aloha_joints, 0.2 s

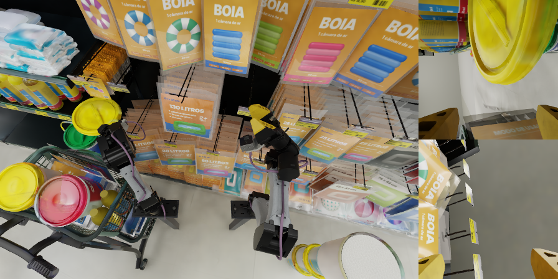R joints -12 49 45 81 -51 -79, 161 -132 1386, 30 74 61, -93 8 37, 65. L joints 30 114 44 48 -26 74, 373 531 916, 50 80 -34, -9 -35 -93, 61. Camera -172 2 1838, 49 -2 -87, 1 -100 2
[0.529, 1.994, 0.769, 0.835, -0.449, 1.286, 0.64, -0.210, 0.859, 0.794, 1.408, -0.899, -1.383, 0.69]

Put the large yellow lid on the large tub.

[0.457, 2.180, 0.754, 1.266, -0.437, 1.489, 0.70, -0.210, 0.859, 0.794, 1.408, -0.899, -1.383, 0.70]
